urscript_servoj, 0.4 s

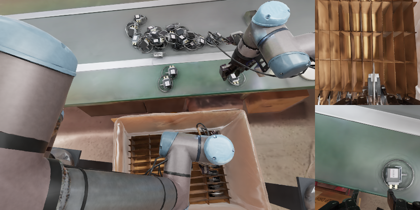R joints 111 -71 111 -130 -90 179, 456 -180 100, 0 0 -100, 38 -92 0, 52. L joints -2 -55 109 -144 -90 -13, 116 -75 -21, 1 0 -100, 98 21 0, 24. Camera 50 52 737, 35 10 -93, 12 -99 -6
servoj([1.9382, -1.2355, 1.9323, -2.2758, -1.5697, 3.1325]) # right
rq_move(103) # right
servoj([-0.0318, -0.9563, 1.9099, -2.5170, -1.5660, -0.2323]) # left
rq_move(186) # left

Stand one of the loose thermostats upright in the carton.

servoj([1.9369, -1.2328, 1.9304, -2.2729, -1.5703, 3.1326]) # right
servoj([-0.0317, -0.9332, 1.9117, -2.5413, -1.5664, -0.2305]) # left
rq_move(255) # left
